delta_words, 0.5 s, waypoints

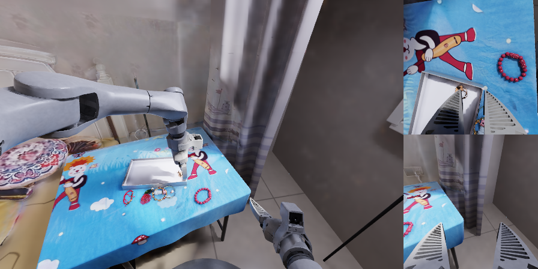R 253 565 342, 12 47 88, 99 0 -13, 119. L -85 597 520, 1 100 9, 32 8 -95, 48. Base. Camera 670, 0 59 81, 100 0 0

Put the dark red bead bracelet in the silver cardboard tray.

R right 0 open 1 L right 83 down 1 near 118 tipnear 4 tipleft 1 open 2 B500500500
